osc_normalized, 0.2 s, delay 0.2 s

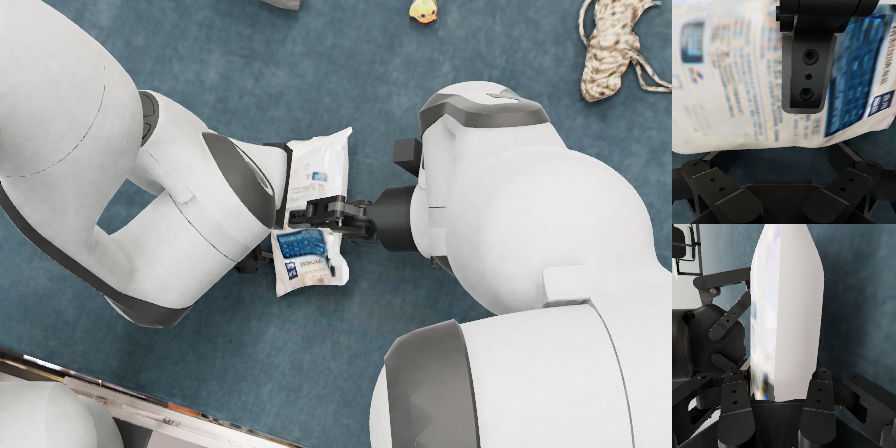R 347 62 53, -17 82 -54, 13 -53 -84, 38. L 345 118 6, 7 -32 -95, -98 -22 0, 85. Camera 125 -43 1022, 23 8 -97, 32 -95 0

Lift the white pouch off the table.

[0.002, -0.018, 0.083, 0.009, 0.038, -0.019, 1.00, -0.021, 0.082, 0.066, 0.004, -0.001, -0.002, -1.00]
